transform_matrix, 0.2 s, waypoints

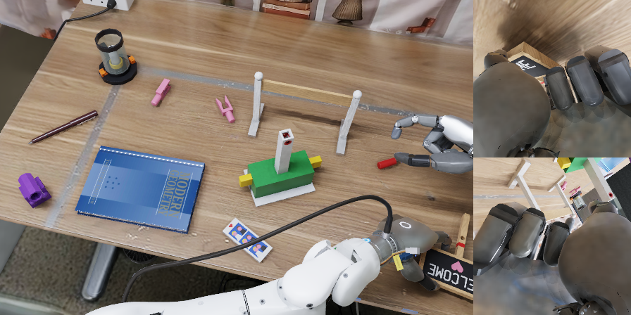R 533 -137 189, -14 84 -52, -99 -16 0, 31, tips -44 -144 235, -41 -182 234, -11 -138 135, 9 -142 131, 21 -151 119. L 381 -252 27, -15 -47 -87, 98 -19 -7, 66, tips -63 134 231, -64 215 230, -18 148 133, 0 151 127, 13 162 117. Camera 28 57 903, 51 11 -86, 20 -98 0
right matrix: 0.081 -0.987 -0.136 0.533 -0.517 -0.158 0.841 -0.137 -0.852 0.002 -0.523 0.189; gripper: 0.031; thumb: -0.044 -0.144 0.235; index: -0.041 -0.182 0.234; middle: -0.011 -0.138 0.135; ring: 0.009 -0.142 0.131; little: 0.021 -0.151 0.119
left matrix: 0.137 0.979 -0.152 0.381 0.859 -0.194 -0.474 -0.252 -0.493 -0.066 -0.868 0.027; gripper: 0.066; thumb: -0.063 0.134 0.231; index: -0.064 0.215 0.230; middle: -0.018 0.148 0.133; ring: 0.000 0.151 0.127; little: 0.013 0.162 0.117

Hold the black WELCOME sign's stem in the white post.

right matrix: 0.077 -0.988 -0.135 0.533 -0.524 -0.155 0.838 -0.137 -0.848 0.006 -0.529 0.190; gripper: 0.033; thumb: -0.044 -0.145 0.235; index: -0.041 -0.180 0.234
left matrix: 0.145 0.981 -0.126 0.387 0.851 -0.189 -0.489 -0.233 -0.504 -0.036 -0.863 0.047; gripper: 0.023
